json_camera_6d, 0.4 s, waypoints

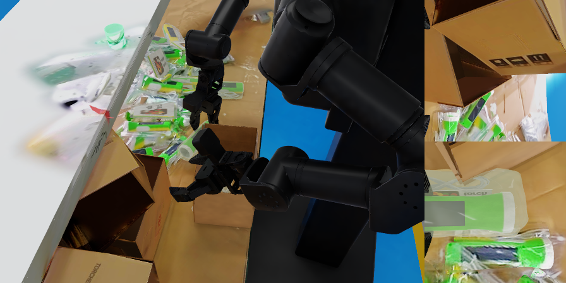R -36 -29 1348, -15 74 65, -84 -45 32, 40. L -96 92 1007, -72 8 69, 47 -67 57, 95. Camera 1082, 0 -65 -76
{"right": {"position": [-0.036, -0.029, 1.348], "rotation": [-0.531, 0.499, -0.685, -0.835, -0.446, 0.322], "gripper": 0.040}, "left": {"position": [-0.096, 0.092, 1.007], "rotation": [-0.508, -0.740, -0.440, 0.475, -0.667, 0.574], "gripper": 0.095}}

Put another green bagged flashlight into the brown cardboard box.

{"right": {"position": [-0.026, -0.140, 1.240], "rotation": [-0.528, 0.492, -0.692, -0.834, -0.455, 0.313], "gripper": 0.000}, "left": {"position": [-0.096, 0.092, 1.007], "rotation": [-0.509, -0.741, -0.439, 0.475, -0.667, 0.574], "gripper": 0.095}}
